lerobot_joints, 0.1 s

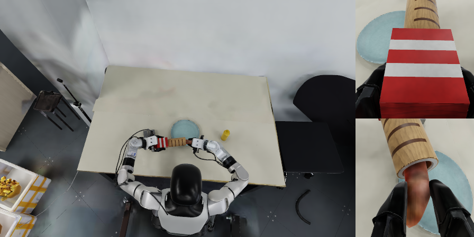R joints -63 -55 54 4 34 8 37, 340 -24 92, 31 79 -53, 92 -11 38, 24. L joints -41 56 -21 25 -30 -8 -69, 323 132 89, 27 -86 -44, -96 -20 -18, 53. Camera -95 42 1193, 47 1 -88, 7 -100 2
{"right_j1.pos": -62.9, "right_j2.pos": -55.0, "right_j3.pos": 54.1, "right_j4.pos": 4.3, "right_j5.pos": 33.7, "right_j6.pos": 8.1, "right_j7.pos": 37.3, "right_grip.pos": 30, "left_j1.pos": -40.6, "left_j2.pos": 55.9, "left_j3.pos": -21.4, "left_j4.pos": 24.6, "left_j5.pos": -30.3, "left_j6.pos": -8.2, "left_j7.pos": -69.3, "left_grip.pos": 65}

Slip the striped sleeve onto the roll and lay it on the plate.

{"right_j1.pos": -62.8, "right_j2.pos": -54.9, "right_j3.pos": 54.1, "right_j4.pos": 4.7, "right_j5.pos": 33.8, "right_j6.pos": 7.7, "right_j7.pos": 37.5, "right_grip.pos": 0, "left_j1.pos": -41.7, "left_j2.pos": 54.3, "left_j3.pos": -23.3, "left_j4.pos": 21.4, "left_j5.pos": -28.9, "left_j6.pos": -4.7, "left_j7.pos": -66.3, "left_grip.pos": 56}
